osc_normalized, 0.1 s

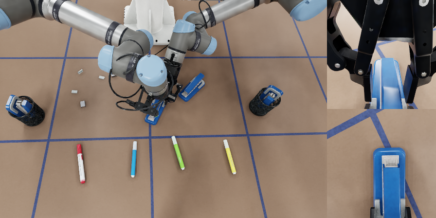R 456 33 64, -24 12 -96, -44 -90 0, 42. L 443 34 16, 64 -31 -71, -44 -90 0, 57. Camera 852 -10 807, -42 6 -91, 5 100 5

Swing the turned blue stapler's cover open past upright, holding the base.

[0.000, 0.000, 0.000, 0.000, 0.000, 0.000, 0.04, 0.000, 0.000, 0.000, 0.000, 0.000, -0.004, 0.61]
